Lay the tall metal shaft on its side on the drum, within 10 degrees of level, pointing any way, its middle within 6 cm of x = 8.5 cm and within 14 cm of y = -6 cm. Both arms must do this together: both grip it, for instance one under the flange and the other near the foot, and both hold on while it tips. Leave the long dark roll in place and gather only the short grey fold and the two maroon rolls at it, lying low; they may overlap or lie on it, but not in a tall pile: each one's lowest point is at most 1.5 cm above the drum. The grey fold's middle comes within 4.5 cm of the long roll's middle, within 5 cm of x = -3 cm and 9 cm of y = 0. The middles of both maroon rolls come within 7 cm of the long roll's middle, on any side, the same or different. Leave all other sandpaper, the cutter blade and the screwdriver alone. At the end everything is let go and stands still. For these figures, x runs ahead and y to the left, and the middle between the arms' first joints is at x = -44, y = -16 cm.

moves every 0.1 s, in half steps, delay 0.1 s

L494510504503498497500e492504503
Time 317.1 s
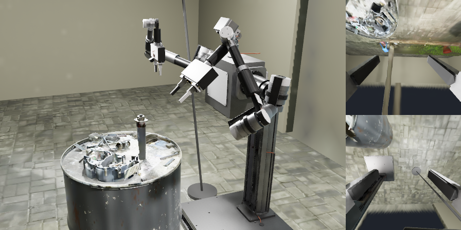C520 R479626807500600503465498594082e462608871 L507600597430566473538503408082e577606551

L477542517512494490500e470518512
L457582535523486483500e445542526
L445624554533480474500e425564540
L445658573538474467500e415588556
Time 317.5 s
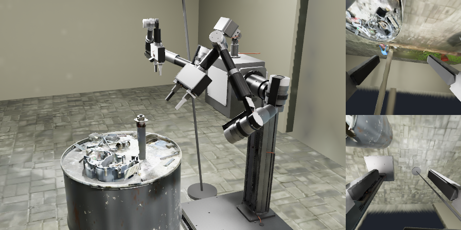C520 R479626807500600503465498594082e462608871 L499615603440577479548514414082e569614556

L453684591540468462500e413608572
L469700610538464457500e418622587
L490704622535462453500e433628599
L511694630528464455500e450628603
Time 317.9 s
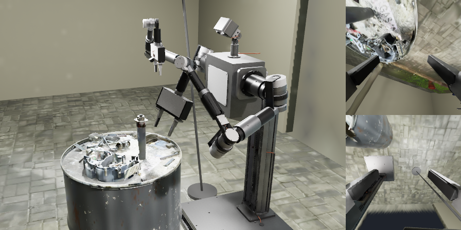C520 R479626807500600503465498594082e462608871 L492654623469595491575518437082e554636572

L529674626520468458500e467618603
L539644613514472463500e482600594
L538606591511480472500e493576574
L526562557506488483500e498546546
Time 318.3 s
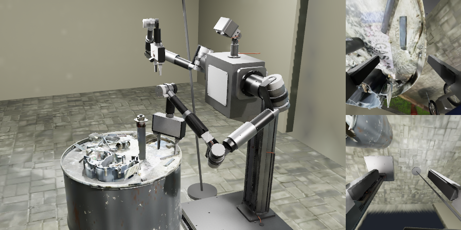C520 R479626807500600503465498594082e462608871 L498684646496600499590503456082e548656588

L510524523501496492500e499516521
L504506506
hold
hold
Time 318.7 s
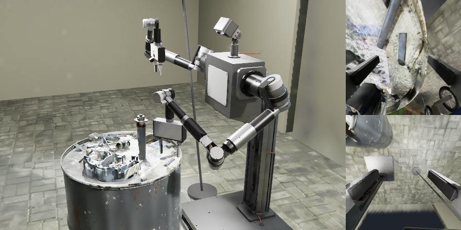C520 R479626807500600503465498594082e462608871 L500688649500600500591500458082e548660593

hold
L499510502500502500460
L497516501500504500460
L498510499500502500483
L500512500500502500500
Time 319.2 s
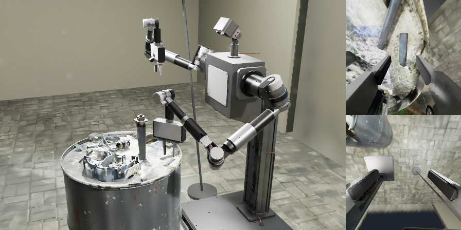C520 R479626807500600503465498594082e462608871 L499689649499600500590501456041e549661593

L500518500500504500500
L500512500
L500512500
L498516499500504500500
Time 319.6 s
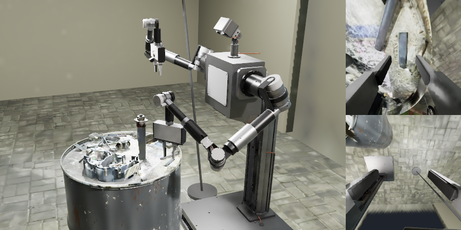C520 R479626807500600503465498594082e462608871 L499691649499600500589501455040e550662592

L500512500
L500512500
L498518499498504499500
L500512500
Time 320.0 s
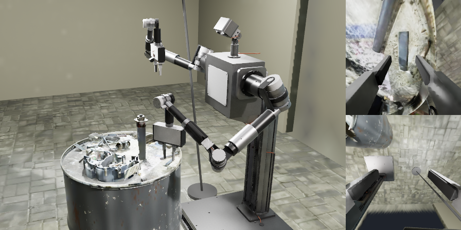C520 R479626807500600503465498594082e462608871 L499694649499600500588501452040e551663592

L502512501
L500516500
L500514500
L502510501
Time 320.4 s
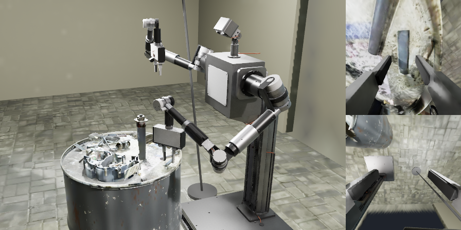C520 R479626807500600503465498594082e462608871 L499697649499600500588501452040e552664592

L502510501
L500508500
L500508500
L500508500
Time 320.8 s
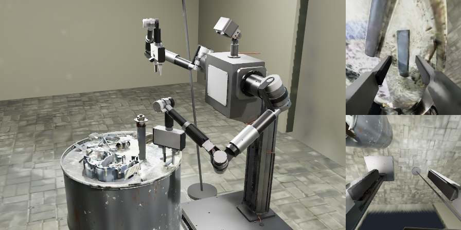C520 R479626807500600503465498594082e462608871 L499698649499600500588501452040e552664592

L500508500
L500508500
L500500500
L500500500
L500502500
L500498500
L502498501
L502498501
hold
L500498500
hold
L500498500500500500461
L500500500500500500461
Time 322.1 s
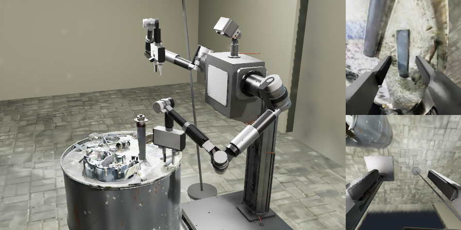C520 R479626807500600503465498594082e462608871 L499699649499600500588501452019e552664592

L499500502500500500482
L499500502500500500484
L500500500500500500485
L500502500500500500485
L500490500
L500478500
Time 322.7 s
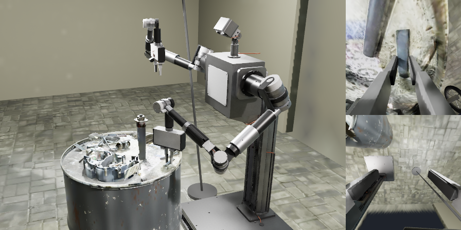C520 R479626807500600503465498594082e462608871 L499698649500600499588500452017e552664592

L499466502
L500456500
L497472501
L497492501
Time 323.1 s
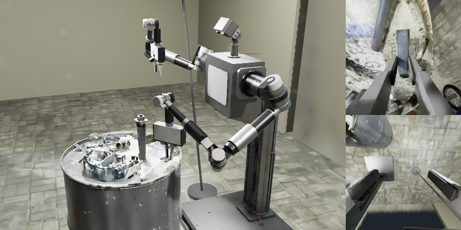C520 R479626807500600503465498594082e462608871 L499691648499600500588501452017e550661592

hold
hold
L500500511500516500490e493486495
L507504533500552500490e486460482
L516508542500574500490e480440473
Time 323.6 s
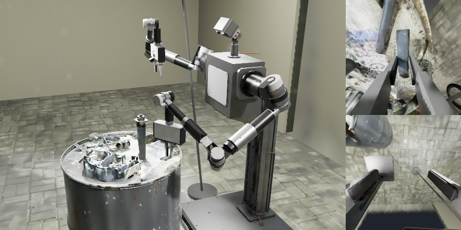C520 R479626807500600503465498594082e462608871 L499691651499600500582501442017e549659591

L517510528498558499490e485448477
L508504507498524499490e493474489
hold
hold
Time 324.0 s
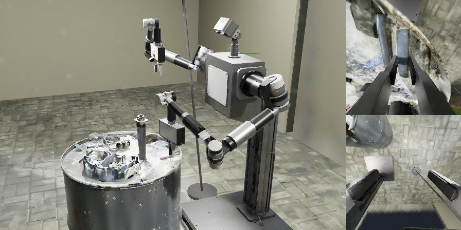C520 R479626807500600503465498594082e462608871 L502693656500600500559500419017e546651588

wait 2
L500508500
L500516500
L500520500
L500520500
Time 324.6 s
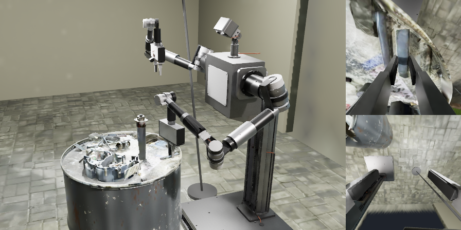C520 R479626807500600503465498594082e462608871 L501694656499600500559501419017e547652587

L502518501
L502514501
L500510500
L501508498
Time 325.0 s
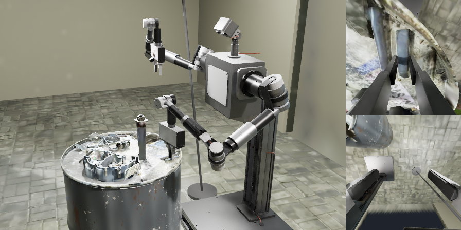C520 R479626807500600503465498594082e462608871 L502697656499600500559501419017e548653587

L501504498498500499514
L500502500498500499507
hold
hold
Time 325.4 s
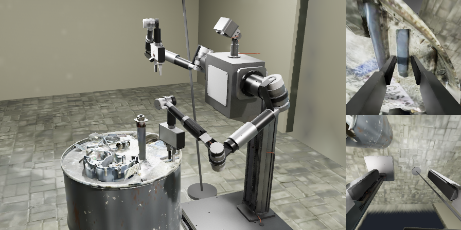C520 R479626807500600503465498594082e462608871 L502698656500600500559500419023e548653587

hold
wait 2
L500474500
L500450500
L505432487500506511540
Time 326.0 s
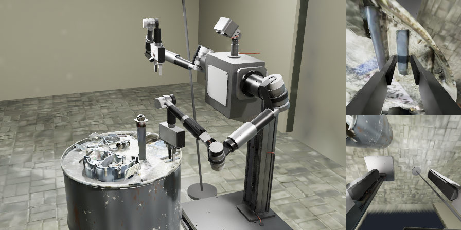C520 R479626807500600503465498594082e462608871 L502694655500600499559499419023e548651586

L511424470499514521540
L513420460496514522535
L515420461496514522519
L514420463497514525505
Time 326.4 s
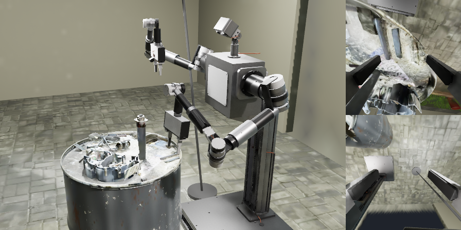C520 R479626807500600503465498594082e462608871 L505678649485599498550506413083e549645580

L514420463497514525500
L513426464497514520500
L510432467497512518500
L504462482498506510500
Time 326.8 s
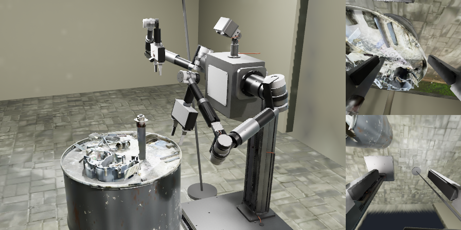C520 R479626807500600503465498594082e462608871 L508662642470595499539511409083e552639573

L502490494
hold
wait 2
L494504504501502503500e504506500
L484514515506506507500e508522501
